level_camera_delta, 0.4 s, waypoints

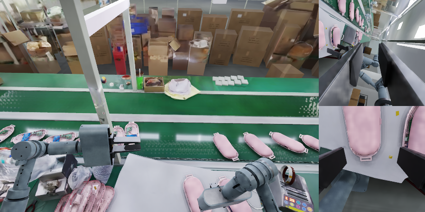R 214 692 207, -2 99 11, 99 0 17, 88. L -78 448 323, 99 9 14, 5 -96 27, 25. Base. Camera 808, 0 64 76, 100 0 0

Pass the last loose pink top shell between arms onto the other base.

R553437491524513501501 L500500500500500500501 B500500500
